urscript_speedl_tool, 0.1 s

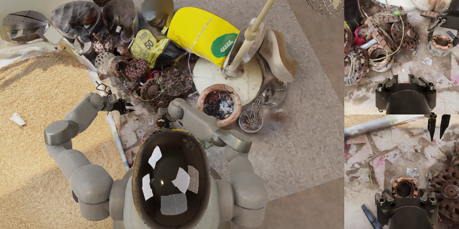R -68 1520 424, -33 95 -1, -4 0 100, 78. L -230 1497 519, 54 82 19, 33 -1 -94, 28. Camera 1552, 0 95 31, 100 0 0

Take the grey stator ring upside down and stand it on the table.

speedl(in_tool([0.000, 0.000, 0.000, 0.02, -0.01, 0.00]), a=5) # right
rq_move(141) # right
speedl(in_tool([0.013, -0.005, -0.001, -0.01, 0.03, -0.01]), a=5) # left
rq_move(183) # left
